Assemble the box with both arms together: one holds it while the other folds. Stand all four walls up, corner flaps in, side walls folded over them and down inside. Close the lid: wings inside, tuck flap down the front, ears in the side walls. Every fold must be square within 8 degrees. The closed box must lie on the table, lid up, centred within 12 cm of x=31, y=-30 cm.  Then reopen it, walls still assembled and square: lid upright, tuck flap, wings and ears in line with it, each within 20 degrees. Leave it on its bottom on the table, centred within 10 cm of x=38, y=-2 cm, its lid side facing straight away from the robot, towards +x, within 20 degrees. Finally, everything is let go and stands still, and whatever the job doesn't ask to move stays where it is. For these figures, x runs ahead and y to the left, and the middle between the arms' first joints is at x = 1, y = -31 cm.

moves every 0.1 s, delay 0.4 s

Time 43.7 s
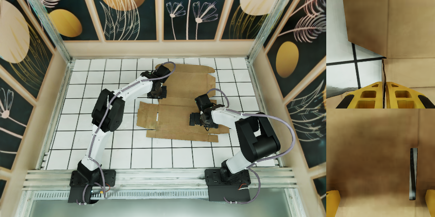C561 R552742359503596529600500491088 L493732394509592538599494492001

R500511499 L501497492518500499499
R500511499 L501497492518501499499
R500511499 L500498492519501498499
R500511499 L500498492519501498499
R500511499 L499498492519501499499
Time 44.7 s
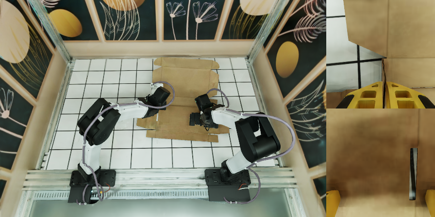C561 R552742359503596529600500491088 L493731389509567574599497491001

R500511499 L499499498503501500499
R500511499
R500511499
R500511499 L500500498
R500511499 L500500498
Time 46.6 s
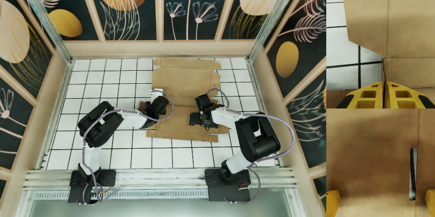C561 R552742359503596529600500491088 L493731387511554584599497489002

R500511499 L498504488510501501500
R500511499 L498505487510501501500
R500511499 L497506487509501501500
R500511499 L497506487509501501500
R500511499 L497507486508502502500
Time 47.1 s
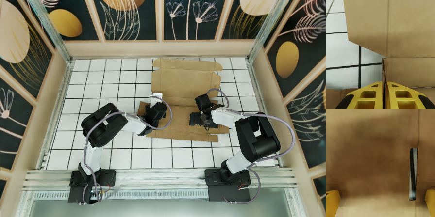C561 R552742359503596529600500491088 L493731385511541590599497489002

R500511499 L497507486507502502500
R500511499 L497508487506502502500
R500511499 L497509487505501502500
R500511499 L497508488502501503500
R500511499 L497507489500501503500
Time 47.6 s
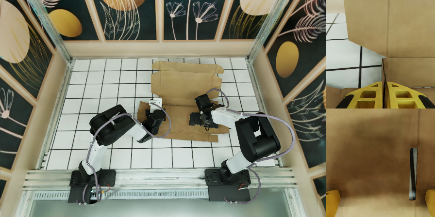C561 R552742359503596529600500491088 L493732384511528595599498489002

R500511499 L497507490498502503500
R500511499 L497508489497502504500
R500511499 L497508490497502504500
R500511499 L497508490497501504500
R500511499 L498506491498501503500
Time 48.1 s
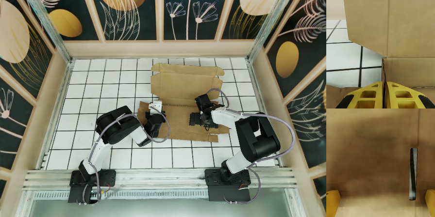C561 R552742359503596529600500491088 L493732383511522597599498489002

R500511499 L499505493498501502500
R500511499 L500502496
R500511499 L500500498
R500511499
R501511499
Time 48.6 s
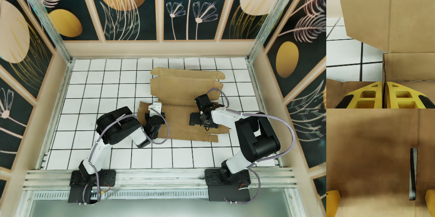C561 R552742359503596529600500491088 L492734381512523597599499488002

R500511499 L500497501
R500511499 L500496502
R501511499 L500496502
R501511499 L501495502
R500511499 L501495502
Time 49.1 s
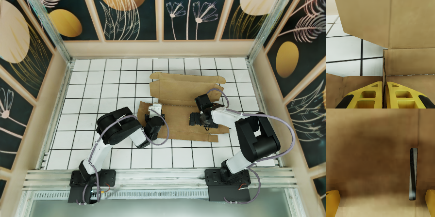C561 R552742359503596529600500491088 L492735380512525596599500488002

R500511499 L501495502
R501511499 L501495502
R501511499 L501495502
R500511499 L501495502
R500511499 L500498502501500499490
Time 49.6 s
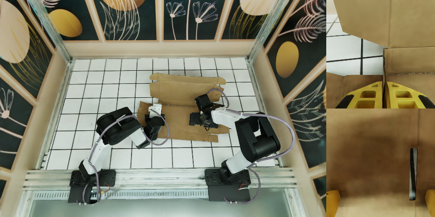C561 R552742359503596529600500491088 L492735380512526596599501488002

R501511499 L500500501
R501511499 L500500501501500499520
R500511499 L499500501501500499520
R500511499 L500499501502500498514
R501511499 L502492504504499495500
R501511499 L503489505505498494500
R500511499 L503488505505498494500
R500511499 L503479506501497494500
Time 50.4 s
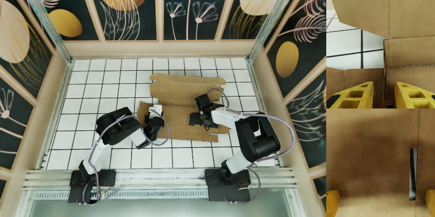C561 R552742359503596529600500491088 L491738378512530595599505486020

R500511499 L502470506497495495500
R501511499 L502459506494494495500
R501511499 L505449509493493493500
R500511499 L498456512496494493489
R500511499 L488471513497495496489
R500511499 L482483513498496497484
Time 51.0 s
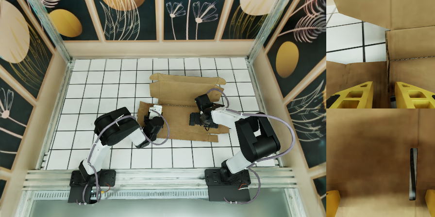C561 R552742359503596529600500491088 L490736378510536593599507487020

R501511499 L482482516500497496490
R501511499 L488478514502498495500
R500511499 L495477513503499494500
R500511499 L499481513503500495500
R501511499 L500482515504500495500
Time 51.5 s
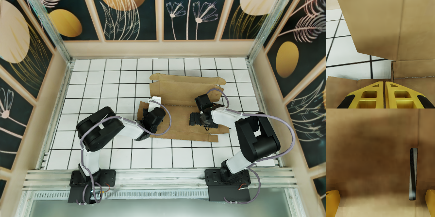C561 R552742359503596529600500491088 L488728381506541591599506491000

R501511499 L501481517504499495500
R500511499 L503480517505499495500
R500511499 L505480518505499495500
R501511499 L505480520505499495500
R501511499 L504482520505499495500
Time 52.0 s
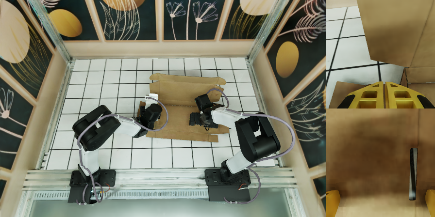C561 R552742359503596529600500491088 L485727384506543590599505491000

R500511499 L504485516504499495500
R500511499 L504488513504499496500
R501511499 L505488511504499496500
R501511499 L505488511504499496500
R500511499 L505488511504499496500
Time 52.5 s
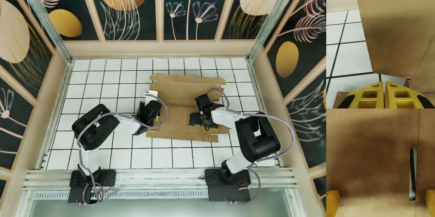C561 R552742359503596529600500491088 L485725386507541591600504491000

R500511499 L504488511504499496500
R501511499 L503489510503499496500
R501511499 L502492507503499497500
R500511499 L502494504502500498500
R500511499 L502496502
R501511499 L501497501
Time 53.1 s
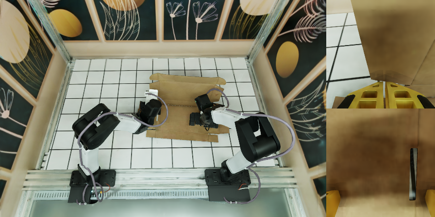C561 R552742359503596529600500491088 L486724388507540591600502492000

R500511499 L501497501
R500511499 L500498501
R500511499
R501511499
R501511499
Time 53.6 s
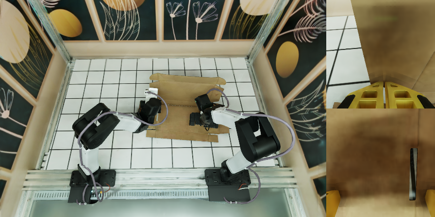C561 R552742359503596529600500491088 L486723389507539592600501492000

R500511499
R500511499 L504499485498504500500
R501511499 L507498470495508500500
R501511499 L506498466494509501500
R500511499 L506498462492513506514
R500511499 L504501464489516511508
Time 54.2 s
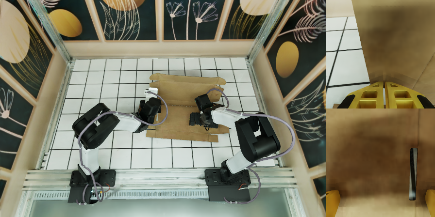C561 R552742359503596529600500491088 L486722389508539592600501491000

R501511499 L502508462487519516508
R501511499 L501512460485521519500
R500511499 L501516457484522521509
R500511499 L500517456484523522506
R501511499 L500515456484523522509
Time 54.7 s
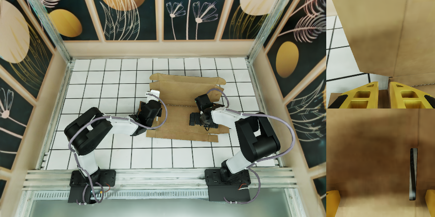C561 R552742359503596529600500491088 L490719381519544588597503477008

R500511499 L500512457485523521506
R500511499 L502507459485523520509
R501511499 L504503461486523519507
R500511499 L503501461487523519510
R501511499 L501502459486524519506
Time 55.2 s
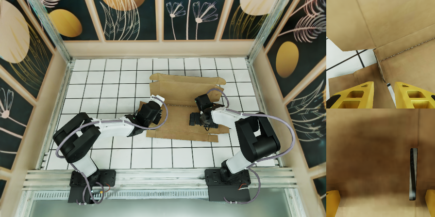C561 R552742359503596529600500491088 L491723369528563573586518452022

R501511499 L499503458486524520509
R501511499 L499502458486523520506
R501511499 L498502458486523520509
R500511499 L497505457485523521506
R500511499 L495510457484523522509
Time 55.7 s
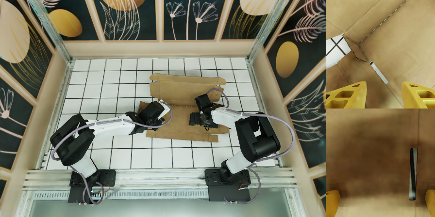C561 R552742359503596529600500491088 L494724359530578555565525428037

R500511499 L493515456483523523507
R501511499 L492519455483523524509
R501511499 L491519455483523524506
R501511499 L491522467483522524509
R500511499 L490524478484522524507
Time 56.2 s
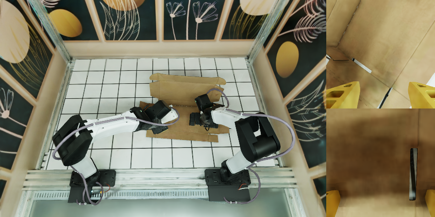C561 R552742359503596529600500491088 L499723349526590536536526410053

R500511499 L487525490484522525509
R501511499 L485524495483523525506
R501511499 L481519493486517519500
R500511499 L478516488489510514500
R500511499 L476513481491506511500
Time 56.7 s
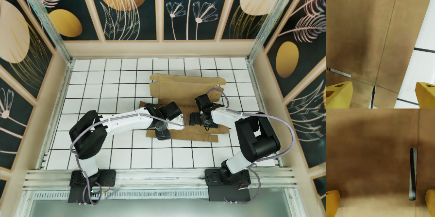C561 R552742359503596529600500491088 L503729344515597520509519402066

R501511499 L480514481492504509500
R501511499 L480517481492502509500
R501511499 L480521481492502509500
R500511499 L480524481492501509500
R501511499 L481526482492501509500
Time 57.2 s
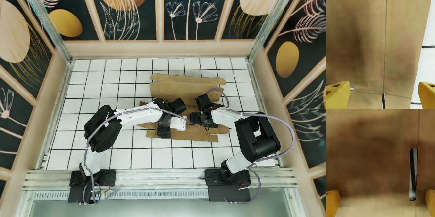C561 R552742359503596529600500491088 L503733347508599514494514401069

R501511499 L483524484493501508500
R501511499 L484523485494501507500
R500511499 L484521485494501507500
R500511499 L483520485494500507500
R501511499 L483521485494500507500
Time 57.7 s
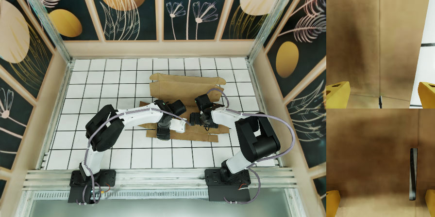C561 R552742359503596529600500491088 L502737346505599512493512401069

R501511499 L483521485494500507500
R501511499 L482518485494500507500
R500511499 L483515485494500507500
R500511499 L482513485494500508500
R501511499 L482512485493500508500
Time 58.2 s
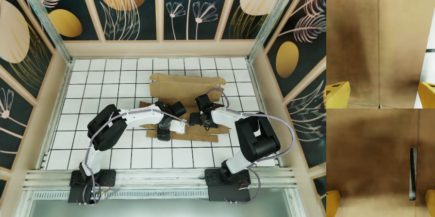C561 R552742359503596529600500491088 L503740346506599512493513401069

R501511499 L482512484493500508500
R500511499 L482511485494500507500
R501511499 L484510486494500507500
R500511499 L486507488495500506500
R500511499 L486507488495500506500
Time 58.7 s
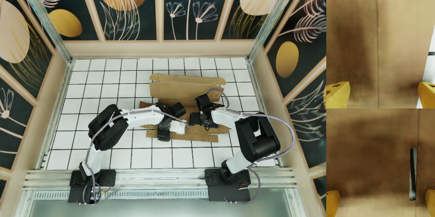C561 R552742359503596529600500491088 L503741346506599512493512401069

R500511499 L486507489495500506500
R501511499 L487506490496500505500
R501511499 L490505492497500504500
R501511499 L492504494498500504500
R500511499 L492504494498500504500
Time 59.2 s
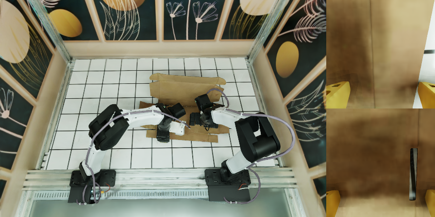C561 R552742359503596529600500491088 L501742345504599510493510401069

R500511499 L491504494498500504500
R501511499 L491504495498500504500
R501511499 L491504495498500504500
R501511499 L491504495498500504500
R501511499 L491504495498500504500
R500511499 L491504495498500504500
R500511499 L492504495498500504500
R501511499 L492504494498500504500
R500511499 L493503498498500503500
R500511499 L494502501498500503500
R500511499 L496501504498500503500
R500511500 L498500506499500503500
R500511500 L502499510
R500511499 L503499512
R500511500 L504499514
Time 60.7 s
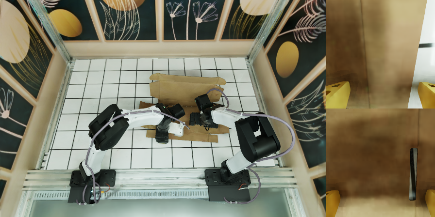C561 R552742359503596529600500491088 L499743344501600507493507400069

R500511500 L504499515
R500511500 L504498515
R500511500 L504498515503501499500
R500511500 L504498515504501499500
R500511500 L505498515504501499500
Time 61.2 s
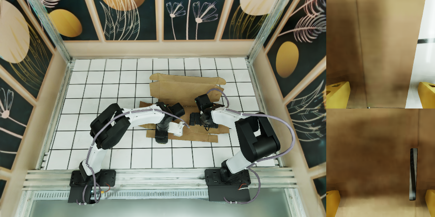C561 R552742359503596529600500491088 L499743344500600503493503400069

R500511499 L505498515505500499500
R500511500 L505498515505500499500
R500511500 L505498514505500499500
R500511499 L505498514505499498500
R500511500 L505498513505499498500
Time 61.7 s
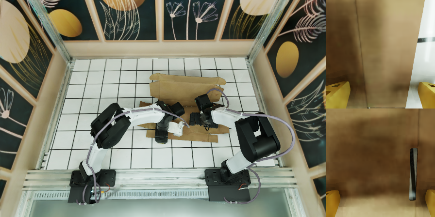C561 R552742359503596529600500491088 L499743344499600502492502400069

R500511500 L506498510504499498500
R500511499 L507498507504500498500
R500511499 L507498506504500498500
R500511499 L506498505503500498500
R500511499 L506498505503500498500
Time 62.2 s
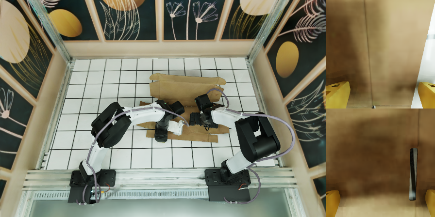C561 R552742360503596529600500491088 L498743346498600503492503400069

R500511499 L506498505503500498500
R500511499 L506498505503500498500
R500511499 L506499504503500498500
R500511498 L506499503502500497500
R500511498 L506499502501500497500
R500511498 L506499502501500497500
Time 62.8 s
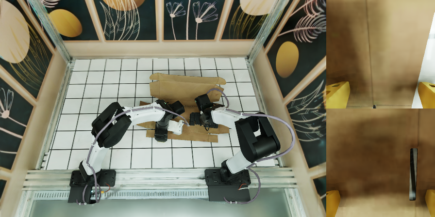C561 R552742360503595530600500491088 L498743346498600504492504400070

R500511498 L506499502501500497500
R500511498 L506499502501500497500
R500511498 L506499502501500497500
R500511498 L506499502501500497500
R500511498 L506499502501500497500
R500511498 L506499502501500497500
R500511498 L506499502501500497500
R500511498 L504499504501501497500
R500511498 L501498505501501497500
R500511498 L501496506502501497500
R500511498 L501493506503500497500
R500511498 L502490507505500497500
R500511498 L502486508507500497500
R500511498 L502483509510500497500
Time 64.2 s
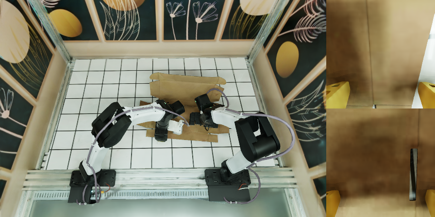C561 R552742360503595530600500491088 L498743346498600505491504400070

R500511497 L502481508512500496500
R500511495 L502479505511500495500
R500511493497499500500 L502477503512500495500
R501511492496499500500 L502475502513500495500
R501511491496498500500 L502475500512500495500
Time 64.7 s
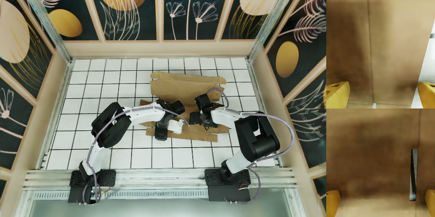C561 R552742361503595531600500490088 L498742349497599512491512401070

R501511490495498500500 L503477497508499494500
R501511489495498500500 L502478496504499494500
R501511489495498500500 L502479496502499494500
R501511489495498500500 L503480495501499494500
R501511488495498500500 L503480494501499494500
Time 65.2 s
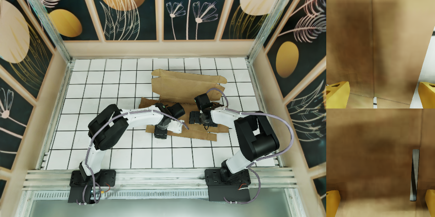C561 R552742362504594533599500490088 L498741352497597525489525404070

R501511488495498500500 L503482494500499494500
R501511488495498500500 L502487494499500496500
R501511488495498500500 L499496491497501499500
R501511488495498500500 L496504490496501502500
R501511488495498500500 L496507490495501502500
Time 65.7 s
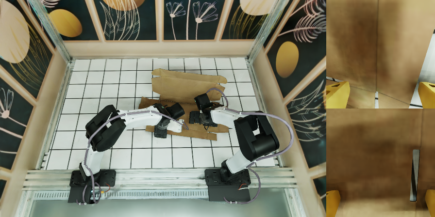C561 R552742362504594533599500490088 L498737353501596529492529405070

R501511488495498500500 L497505492496501502500
R501511488495498500500 L497504495497500502500
R501511488495498500500 L497503496497500502500
R501511488495498500500 L497503497
R501511488495498500500 L498503498
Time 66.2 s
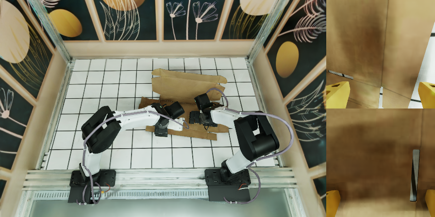C561 R552742362504594533599500490088 L499735352503596529493530405070

R501511488495498500500 L499502500
R501511488495498500500
R501511488495498500500
R501511488495498500500 L501501501
R501511488495498500500 L501501501
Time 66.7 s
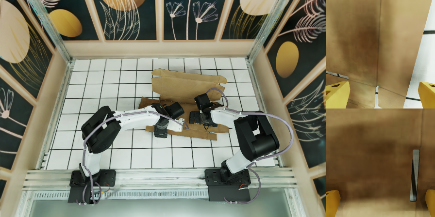C561 R552742362504594533599500490088 L498735351502596527492527404070

R501511488495498500500 L501501502
R501511488495498500500 L501501502
R501511488495498500500 L501501502
R501511488495498500500 L501501502
R501511488495498500500 L502499502
R501511488495498500500 L502498502
R501511488495498500500 L502498502
R501511488495498500500
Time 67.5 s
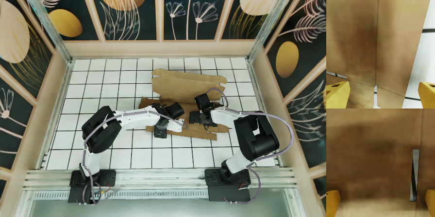C561 R552742362504594533599500490088 L498736350501596527492527404070

R501511488495498500500
R501511488495498500500
R501511490495498500500 L497502491495504500500
R500511493495498500500 L493503482488507501500
R500511495495498500500 L493502482495507501500
R500511497495498500500 L493499486503505500500
R500511497495498500500 L493497491511504499500
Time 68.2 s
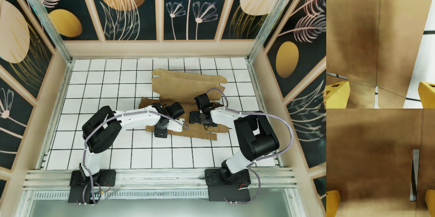C561 R552742362504594533599500490088 L499736350502597525492525404070

R500511496495498501500 L497491494517503497500
R500511494495498500500 L503484501522502494500
R500511493495498500500 L505482505524500493500
R500511493495498500500 L503483507524499493500
R500511493495498501500 L502484508525499493500
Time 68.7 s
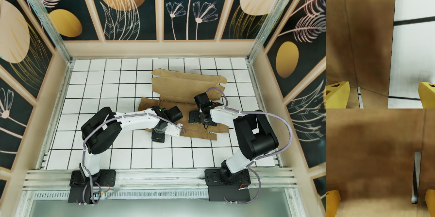C561 R551742363504594533599500490088 L495738344500597526485526404070

R500511493495498501500 L502488512520498494500
R500511493495498500500 L503490516515498494500
R500511493495498500500 L504491518510497494500
R500511493495498501500 L502495515508498495500
R500511493496498501500 L500498513506499497500
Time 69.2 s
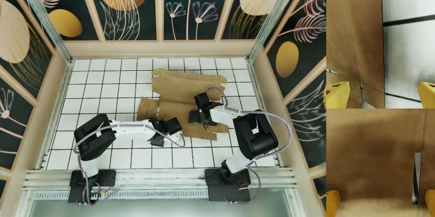C561 R551742363504595532599500490088 L496737343503589545484545412070

R500511493496498501500 L498500513506499498500
R500511493495498500500 L496502513505499499500
R500511493495498501500 L496504512504500500500
R500511493496498501500 L496505510504500501500
R500511493496498501500 L496505507504500501500
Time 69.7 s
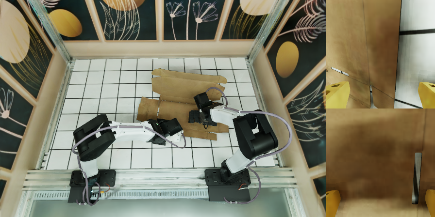C561 R551742363504595532599500490088 L498736346507587549488549414070

R500511493495498500500 L497503506504500501500
R500511493496498501500 L497501505504500500500
R500511493496498501500 L497501505504500500500
R500511493495498501500 L497501505504500500500
R500511493495498501500 L496501504503500501500
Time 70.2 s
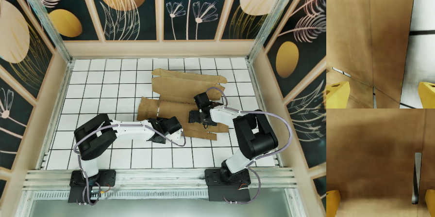C561 R551742363504595532599500490088 L498737348507587549488549414070

R500511493496498501500 L496501503
R500511493496498500500 L497500503
R500511493496498500500 L498500501
R500511493495498501500
R501511493496498501500
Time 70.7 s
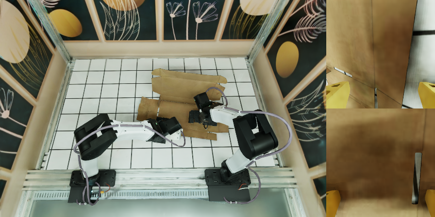C561 R551742363504595532599500490088 L498737349507586551488552415070

R500511493496498501500
R500511493495498500500
R500511494495498501500 L500501503
R500511496496498501500 L500502507
R500511496496498501500 L501502509
R500511496496498501500 L503501510
R500511496496498501500 L505498508
R500511496496498501500 L507493507
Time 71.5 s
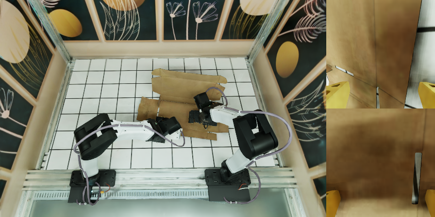C561 R551742363504595532599500490088 L497737350506585552488552416070

R500511495496498501500 L509489508
R500511495496498501500 L510487510
R500511495496498501500 L510487512498501498494
R500511495496498500500 L510488513496501498494
R500511495496498500500 L509491510496501498500
